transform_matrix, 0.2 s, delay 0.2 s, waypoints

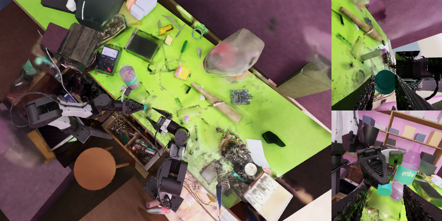R 295 -32 489, -5 100 6, 96 4 26, 52. L 298 31 458, 55 -83 -10, -26 -29 92, 29. Camera 198 -189 1506, 15 11 -98, 58 -82 0
right matrix: -0.258 0.965 -0.053 0.295 -0.070 0.036 0.997 -0.032 0.964 0.261 0.058 0.489; gripper: 0.052
left matrix: 0.794 -0.265 0.548 0.298 0.476 -0.290 -0.830 0.031 0.379 0.920 -0.104 0.458; gripper: 0.029

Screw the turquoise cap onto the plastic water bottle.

right matrix: -0.250 0.967 -0.049 0.295 -0.062 0.034 0.998 -0.032 0.966 0.252 0.051 0.488
left matrix: 0.765 -0.252 0.593 0.293 0.588 -0.101 -0.802 0.032 0.262 0.963 0.071 0.484; gripper: 0.000
